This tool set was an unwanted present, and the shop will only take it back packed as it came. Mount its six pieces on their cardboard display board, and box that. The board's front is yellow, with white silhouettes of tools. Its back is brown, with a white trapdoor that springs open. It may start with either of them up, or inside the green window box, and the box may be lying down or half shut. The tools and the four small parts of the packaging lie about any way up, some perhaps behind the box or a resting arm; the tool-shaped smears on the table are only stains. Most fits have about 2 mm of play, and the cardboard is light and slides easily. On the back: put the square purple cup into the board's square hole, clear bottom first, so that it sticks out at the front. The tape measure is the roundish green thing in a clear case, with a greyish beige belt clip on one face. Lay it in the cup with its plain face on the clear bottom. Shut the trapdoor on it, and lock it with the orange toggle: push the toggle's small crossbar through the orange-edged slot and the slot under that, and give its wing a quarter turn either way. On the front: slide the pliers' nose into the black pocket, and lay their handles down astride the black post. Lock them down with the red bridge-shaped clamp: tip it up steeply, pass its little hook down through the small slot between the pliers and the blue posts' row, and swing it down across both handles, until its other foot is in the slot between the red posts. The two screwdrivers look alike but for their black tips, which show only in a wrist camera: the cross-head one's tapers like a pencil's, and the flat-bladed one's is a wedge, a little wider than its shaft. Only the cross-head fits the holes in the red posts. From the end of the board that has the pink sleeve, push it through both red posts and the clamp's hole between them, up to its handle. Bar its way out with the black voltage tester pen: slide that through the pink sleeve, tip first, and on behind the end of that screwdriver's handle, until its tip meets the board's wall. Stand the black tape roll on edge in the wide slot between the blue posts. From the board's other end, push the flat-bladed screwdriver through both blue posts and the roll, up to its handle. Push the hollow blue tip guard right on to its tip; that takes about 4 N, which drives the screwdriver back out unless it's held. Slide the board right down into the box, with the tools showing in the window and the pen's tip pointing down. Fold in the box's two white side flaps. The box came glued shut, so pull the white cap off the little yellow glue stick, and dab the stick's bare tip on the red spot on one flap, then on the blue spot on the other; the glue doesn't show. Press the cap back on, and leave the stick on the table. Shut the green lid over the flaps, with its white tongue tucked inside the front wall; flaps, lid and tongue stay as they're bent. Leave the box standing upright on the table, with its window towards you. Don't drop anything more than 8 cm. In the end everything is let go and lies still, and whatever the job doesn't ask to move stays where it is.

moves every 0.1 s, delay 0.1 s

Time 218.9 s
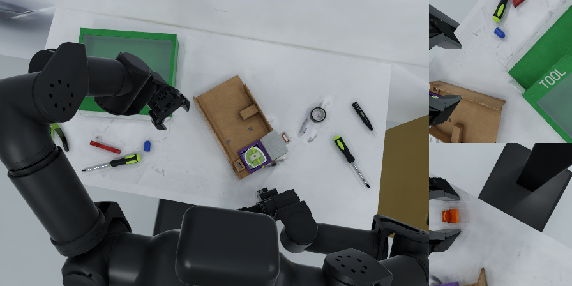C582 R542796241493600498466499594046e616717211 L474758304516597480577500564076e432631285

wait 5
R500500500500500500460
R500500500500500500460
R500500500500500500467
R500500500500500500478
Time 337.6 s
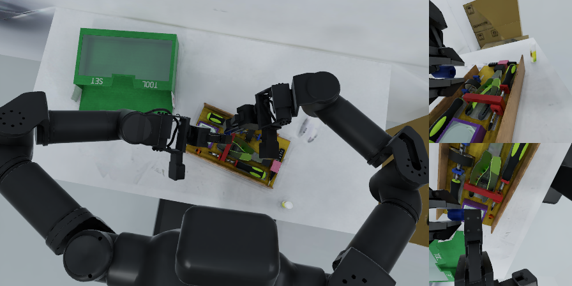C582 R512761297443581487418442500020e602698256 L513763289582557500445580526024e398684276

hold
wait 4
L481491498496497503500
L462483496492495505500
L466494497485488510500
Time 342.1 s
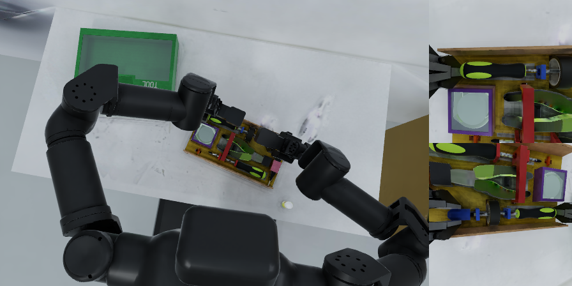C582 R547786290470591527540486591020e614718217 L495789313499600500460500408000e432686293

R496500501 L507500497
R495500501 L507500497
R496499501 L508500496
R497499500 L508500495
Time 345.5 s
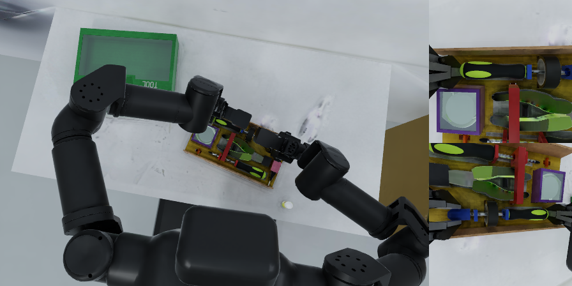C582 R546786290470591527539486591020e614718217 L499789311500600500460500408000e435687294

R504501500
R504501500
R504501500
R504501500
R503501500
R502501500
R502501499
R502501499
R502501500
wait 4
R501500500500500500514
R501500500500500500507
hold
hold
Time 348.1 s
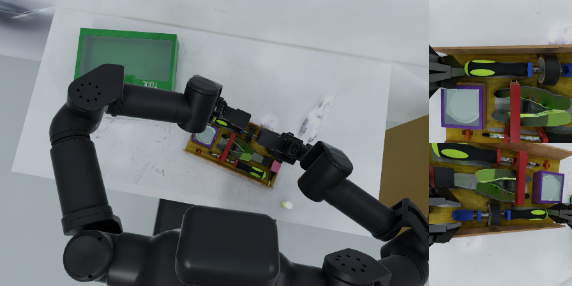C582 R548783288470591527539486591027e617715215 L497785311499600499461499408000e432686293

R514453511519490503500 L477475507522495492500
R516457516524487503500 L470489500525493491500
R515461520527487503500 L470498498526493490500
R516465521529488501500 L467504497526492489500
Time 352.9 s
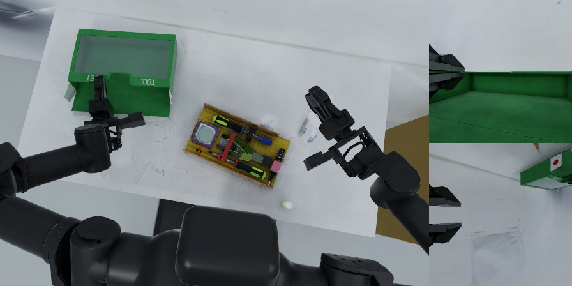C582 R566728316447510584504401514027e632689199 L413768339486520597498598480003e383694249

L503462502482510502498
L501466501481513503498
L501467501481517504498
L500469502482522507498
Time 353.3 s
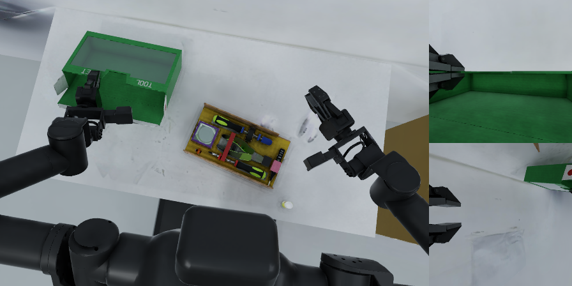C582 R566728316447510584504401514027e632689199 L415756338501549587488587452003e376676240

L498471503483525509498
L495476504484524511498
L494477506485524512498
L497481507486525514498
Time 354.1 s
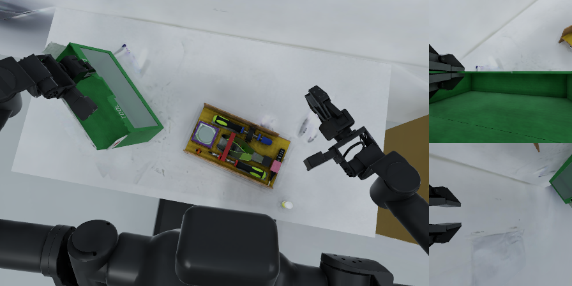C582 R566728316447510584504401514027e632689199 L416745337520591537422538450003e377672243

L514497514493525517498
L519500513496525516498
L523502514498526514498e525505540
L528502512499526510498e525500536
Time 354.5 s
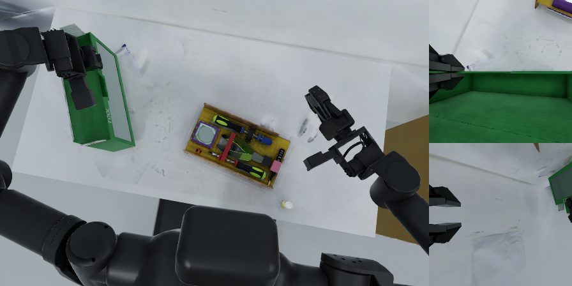C582 R566728316447510584504401514027e632689199 L421746341507597523402511482003e386681261

L531501511500526508498
L535500509501526504498
L539500507501526502498
L541498506501525500498
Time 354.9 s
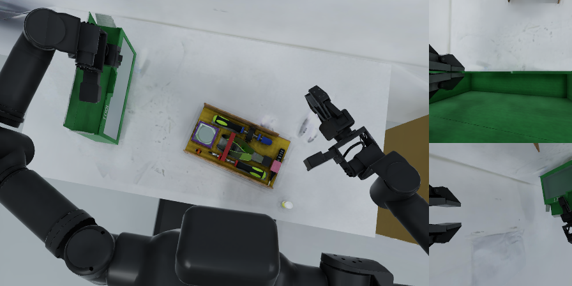C582 R566728316447510584504401514027e632689199 L434748344505598520402500521003e396682274

L544496505500525499498e523490522
L546496503500526499498e523486520
L547496501501527501498
L551497498501527500498
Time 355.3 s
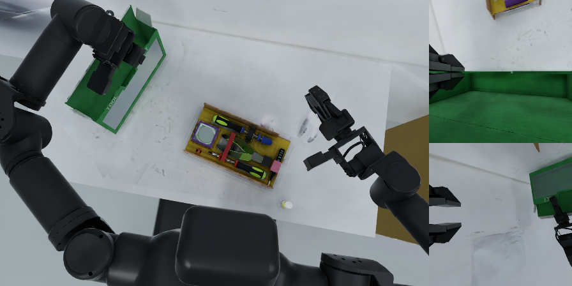C582 R566728316447510584504401514027e632689199 L452747346512598517417501555003e406679283

L553498496500527500498
L555498493500527500498e525474516
L557498492500527500498e527468515
L553499492502527502498
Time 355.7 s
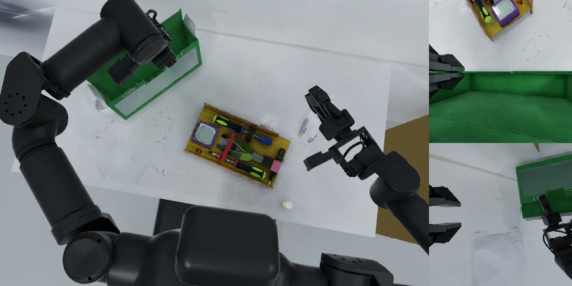C582 R566728316447510584504401514027e632689199 L475747343520597511444502583003e417675290

L556501491501526502498
L561502487500527501498
L560502487501527501498e543479510
L554502488500525501498e541480507
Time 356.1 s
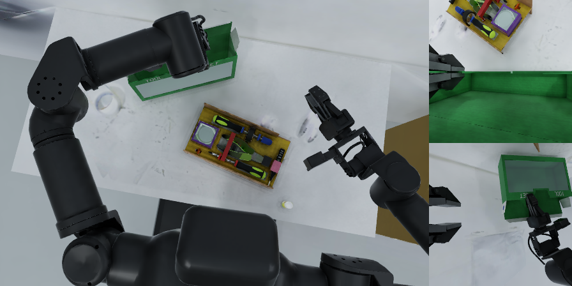C582 R566728316447510584504401514027e632689199 L500748339522598504480501598003e432668295

L547502491501524501498
L541503492501520501498
L537503490500517501498
L533503493500512500498
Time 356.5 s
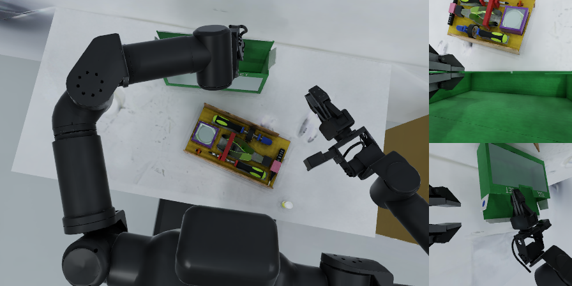C582 R566728316447510584504401514027e632689199 L519749334521598497513501599003e447663297

L530504494500509500498
L516504496500504500498
L504502498
hold
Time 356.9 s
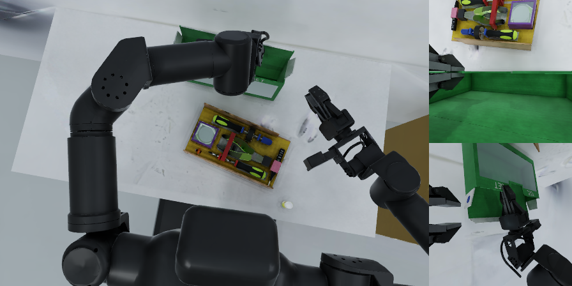C582 R566728316447510584504401514027e632689199 L529750332521598495523500597003e455664297

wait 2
L500503500
L500505500
L500506500
L500506500
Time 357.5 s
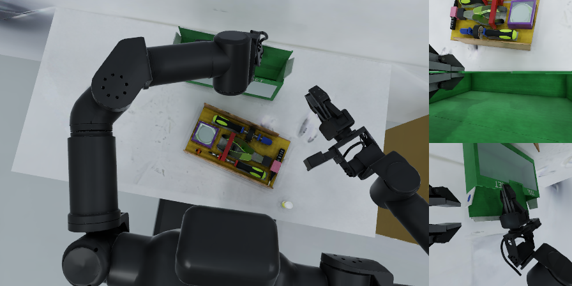C582 R566728316447510584504401514027e632689199 L529751332521598495523501597003e455665297

L500506500
L500505500
L500505500
L500506501
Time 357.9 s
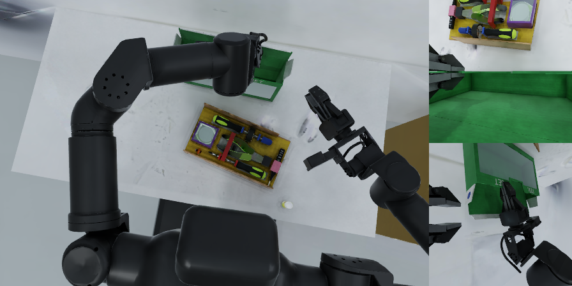C582 R566728316447510584504401514027e632689199 L529753332521598495522501597003e455666297

L500506500e500510500
L500506500e500510500
L501505499
L500500500
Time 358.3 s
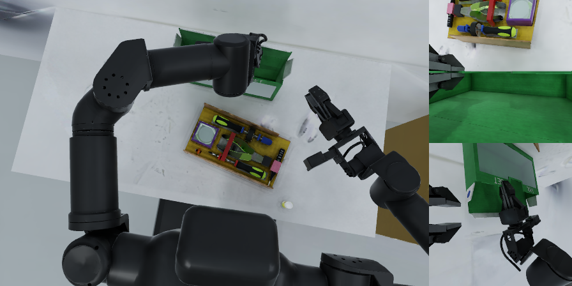C582 R566728316447510584504401514027e632689199 L529754333521598495522500597003e455668297

hold
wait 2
R494497512487497505500 L500501500500500500514
R488494524473495509500 L500501500500500500513
R488482532472496509500 L500500500500500500509
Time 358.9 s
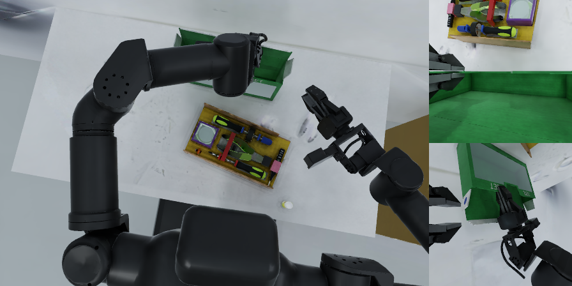C582 R563730318444522580508405531027e631692201 L529754333521598495523500597009e455668297

R488481532472497508500
R488482533472500507500 L496483501
R487482533471501506500 L493466501
R485483532471502505500 L493468498499487501500
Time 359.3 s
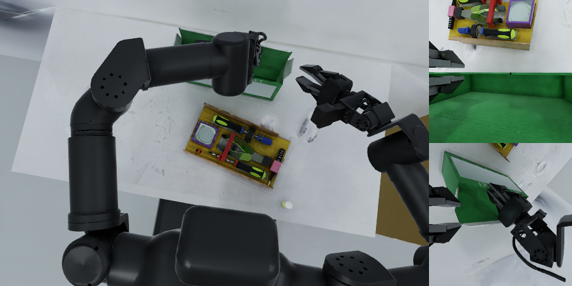C582 R559726329438549562516431571027e626700216 L527750333521598494522501597014e455667297

R485482532471503503500 L495480492497476502500
R491486520484502502500e481501540 L499493485494471503500
R496490510e492502513 L501501485493468503500
R502499502 L502505484493467502500
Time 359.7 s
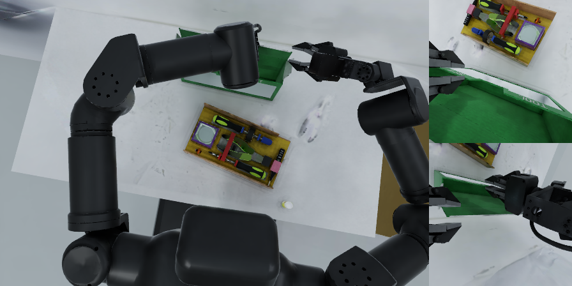C582 R554721338437563545520457588027e618703234 L524743330517598498486505599014e455666297

L502506484493466501500e512523498
L502507483492464501500e502510499
L498506488493459504500
L495506489493452506500
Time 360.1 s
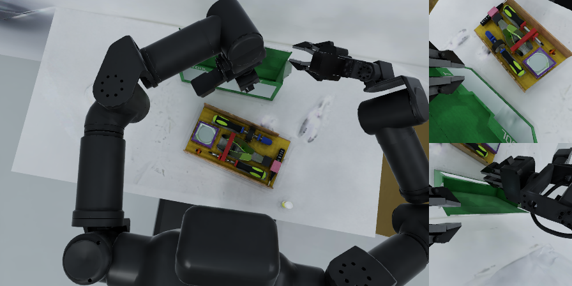C582 R554721339437563546521457588027e618703234 L526745324518598497453511587014e458674296

L491507489492447508500e465503502
L486510487490444510500e459503502
L482512483489444511500e458505500
L482515481490450510500e464507498
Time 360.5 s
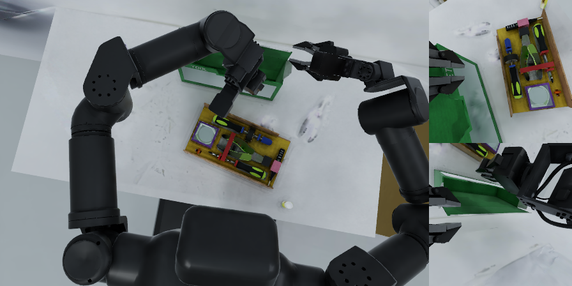C582 R554721339437563546521457588027e618703234 L527747322515599501410514541014e449676297

L489514480492457507500e473508498
L495513480495462505500
L498511482496466504500
L500510483497468503500
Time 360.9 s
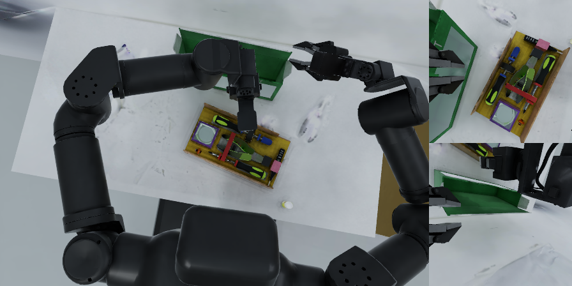C582 R554721339437563546521457588027e618703234 L524751317508600500401508488014e440678296

L501510484498467503500
L502512483498467502500
L503513481498468502500
L504516481498468502500e522514499
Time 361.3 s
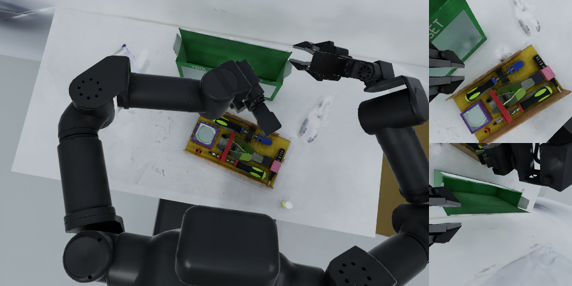C582 R554721339437563546521457588027e618703234 L524756312504600501420503441014e442683295

L506518480498467502500e527518497
L512529488499471503500
L518541493499475502500
L512528496498486501500
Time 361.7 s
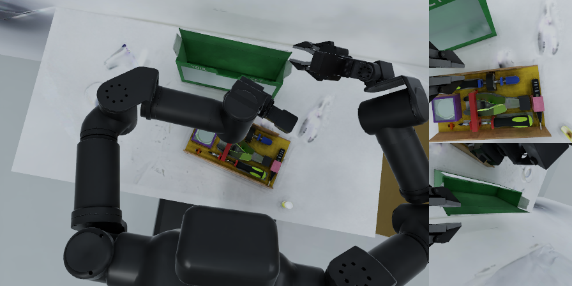C582 R554721339437563546521457588027e618703234 L527766308500600501454501411014e452691294

L503510495498496500500
hold
hold
hold
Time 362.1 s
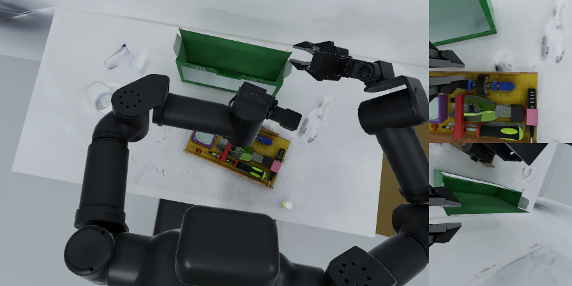C582 R554721339437563546521457588027e617703235 L529770307500600500461500408014e457697291

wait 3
R492508506 L501513500
R485515511499499499500 L501527499500501500500
R478519512 L499530498
R478518513 L499526498
R486511507 L500522499
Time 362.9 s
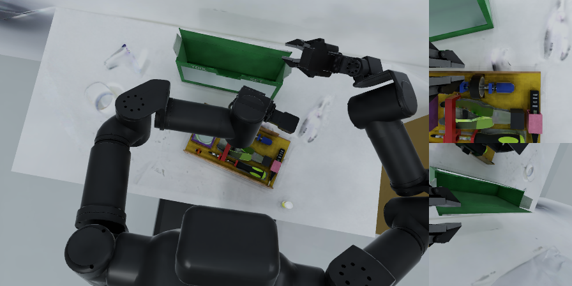C582 R549727343438564545520458588027e614705238 L530779306500600500460500408014e457701289

R493503502 L499521499
R498499501 L499513499
R498499500 L499504499
R498499500
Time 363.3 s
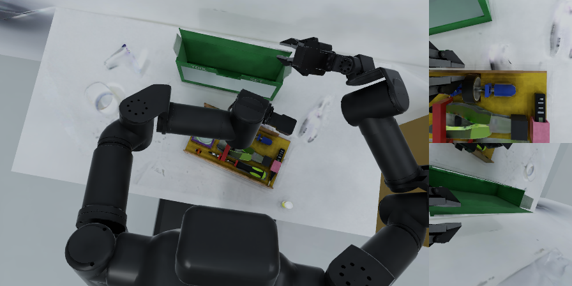C582 R547729344438564544520458589027e612706240 L529785306500600499461500408014e458705288

R498499500
R498499500
R498500500
R498500500
R498499500
R498499500
R498499500
R498500500
R498500500
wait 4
R499500500500500500473 L500500500500501500487
R499500500500500500473 L500500500500501500487
R499500500500500500484 L500500500500500500494
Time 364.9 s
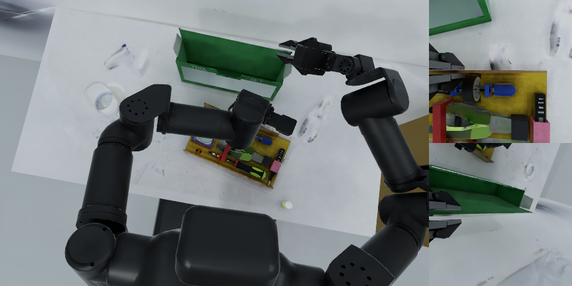C582 R547729344438564545520458588009e612706240 L529785306500600500460500408006e458705288

hold
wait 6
R501500507497500501498
R503500513495500502498
R504501517494500502498
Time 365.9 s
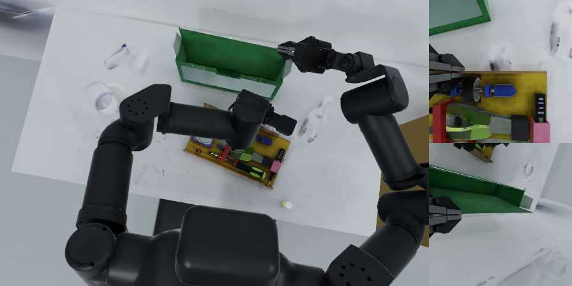C582 R547729346437565543520460589003e611706242 L529785306500600500460500408004e458705288

R504502517494500501498
R504505516493501501498
R504507516493501501498
R503506509496500501498
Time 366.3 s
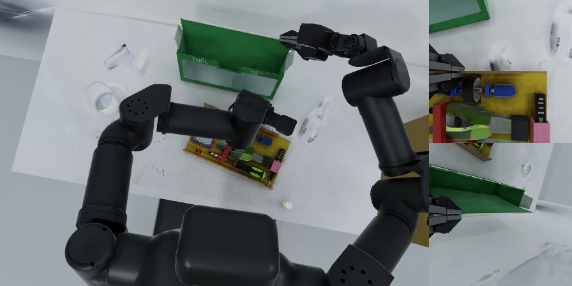C582 R548729353436567538521468592003e607704249 L529785306500600500460500408004e458705288

R501505502
R500505498
R500505498
R500505498
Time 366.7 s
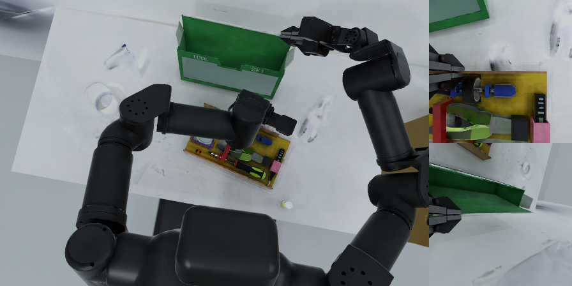C582 R549729355435567537521470593003e605702252 L529785306500600500460500408004e458705288

R500505498
R500505498
R500505498
R500504500494500501498
R500503501489500502498
R499502498489500502498
R498502494491500502498
R499502495494500501498
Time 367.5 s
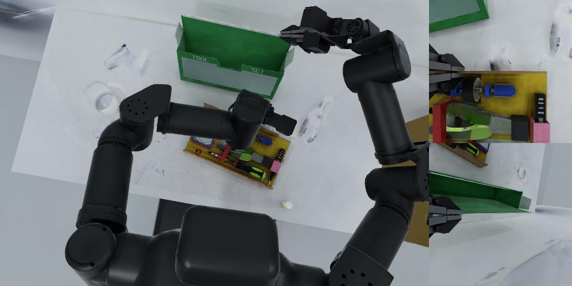C582 R549729354434569528522481596003e602700255 L529785306500600500460500408004e458705288

R499503495494500501498
R499503494492500501498
R499503495493500501498
R500503497491500502498
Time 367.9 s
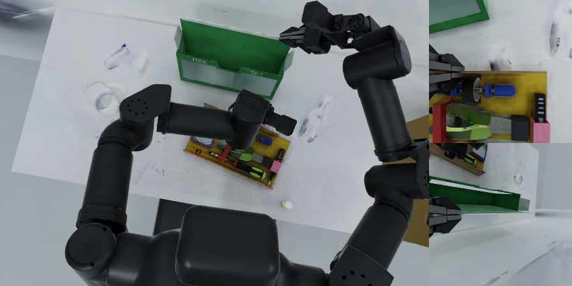C582 R548729352432570522522490597003e601699257 L529785306500600500460500408004e458705288

R500503497487500503498
R501503500487501502498
R501504501489501502498
R501504501489500502498
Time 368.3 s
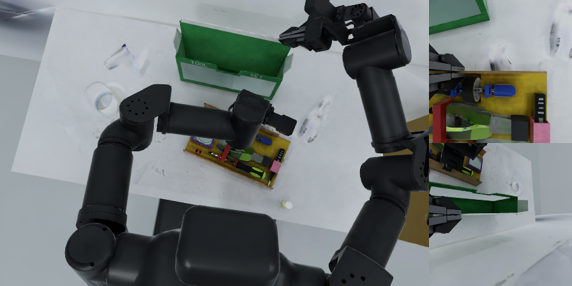C582 R548729352430570511522506597003e598695261 L529785306500600500460500408004e458705288

R501504501489500502498
R501503501494500501498
R501503500
R501502499
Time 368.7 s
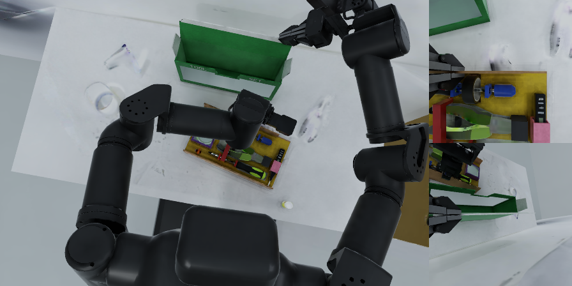C582 R548729352428569504521517596003e593692265 L529785306500600500460500408004e458705288

R501502499
R501503499
R501503499
R501502499
R501502499
R501503499
R501503499
R501502499
R501502499499500500514
R501503499499500500512
R501502499499501500509
hold
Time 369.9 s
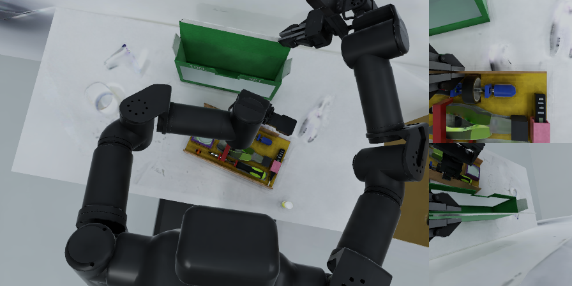C582 R548729352428569503521518596013e593692265 L529785306500600500460500408004e458705288

hold
R502501500
R502501500
L497490500507501497498
